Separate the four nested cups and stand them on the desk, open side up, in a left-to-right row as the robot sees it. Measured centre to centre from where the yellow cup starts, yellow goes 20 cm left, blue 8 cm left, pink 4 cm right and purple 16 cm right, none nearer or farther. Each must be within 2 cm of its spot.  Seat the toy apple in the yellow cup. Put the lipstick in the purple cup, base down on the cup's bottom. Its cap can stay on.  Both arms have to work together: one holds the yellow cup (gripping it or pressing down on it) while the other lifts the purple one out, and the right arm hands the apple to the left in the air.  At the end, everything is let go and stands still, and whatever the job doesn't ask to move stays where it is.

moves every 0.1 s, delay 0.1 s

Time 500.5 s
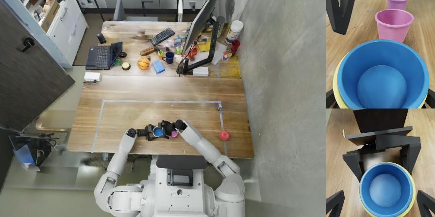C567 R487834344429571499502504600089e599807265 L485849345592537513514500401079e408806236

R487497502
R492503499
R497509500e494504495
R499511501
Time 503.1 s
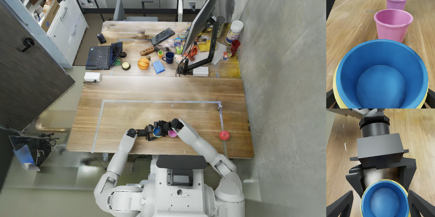C567 R481826344429571500502502600067e595807268 L485849345592537512513500401079e408806236

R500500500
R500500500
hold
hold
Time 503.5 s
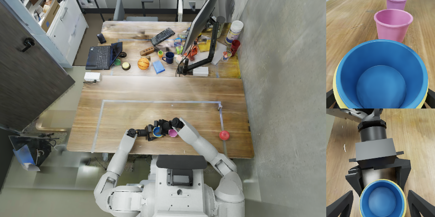C567 R482824345429571501503502600067e595807269 L485849345592537512513500401079e408806236

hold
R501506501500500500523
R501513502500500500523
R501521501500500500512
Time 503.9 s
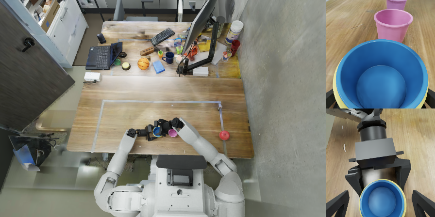C567 R482825345429571501503502600083e595807269 L485849345592537512513500401079e408806236

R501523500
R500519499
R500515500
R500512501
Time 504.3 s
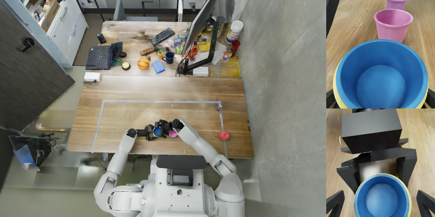C567 R483833345429571500503503600089e595808266 L485849345592537512513500401079e408806236

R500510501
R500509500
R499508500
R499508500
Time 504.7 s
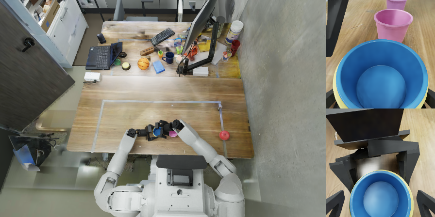C567 R483837345429571500503502600089e595808266 L485849345592537512513500401079e408806236

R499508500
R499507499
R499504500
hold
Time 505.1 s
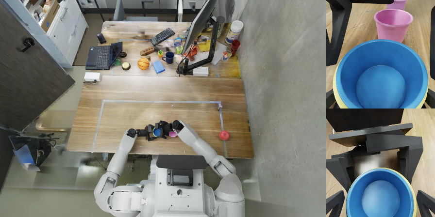C567 R483839345429571501503502600089e594808265 L485849345592537512513500401079e408806236

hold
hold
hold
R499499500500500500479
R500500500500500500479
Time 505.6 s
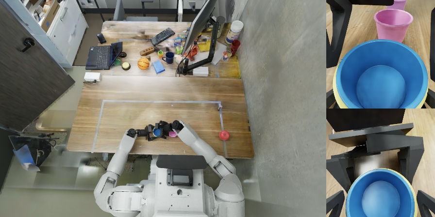C567 R483840345429571500503502600084e594809265 L485849345592537512513500401079e408806236

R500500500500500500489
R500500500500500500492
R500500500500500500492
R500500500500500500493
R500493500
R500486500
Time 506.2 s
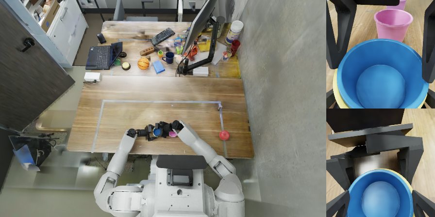C567 R483840345429571501503502600076e594808265 L485849345592537512513500401079e408806236

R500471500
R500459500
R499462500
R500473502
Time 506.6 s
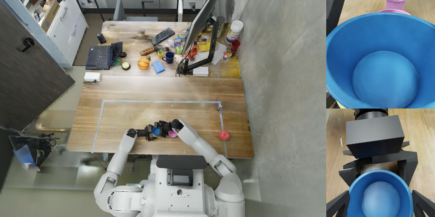C567 R482829344429571500503502600076e595808267 L485849345592537512513499401079e408806236

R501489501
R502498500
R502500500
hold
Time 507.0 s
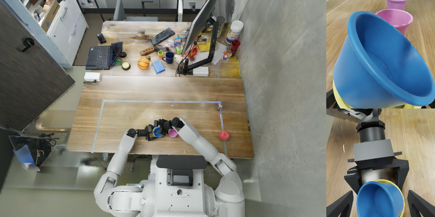C567 R482823345429570501503501600067e595807269 L485849345592537512513500401079e408806236

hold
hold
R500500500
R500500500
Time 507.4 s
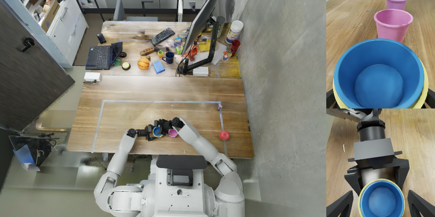C567 R482824345429571501503502600067e595807269 L485849345592537512513500401079e408806236

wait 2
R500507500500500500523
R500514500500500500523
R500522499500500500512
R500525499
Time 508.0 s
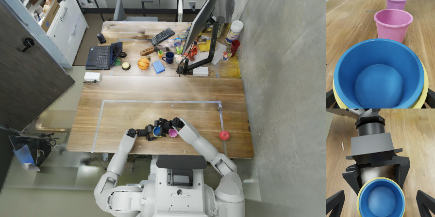C567 R483827345429571501503502600089e595807268 L485849345592537512513500401079e408806236

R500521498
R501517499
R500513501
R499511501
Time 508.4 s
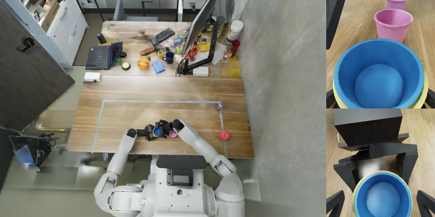C567 R483834345430571500503503600089e595808266 L485849345592537512513500401079e408806236

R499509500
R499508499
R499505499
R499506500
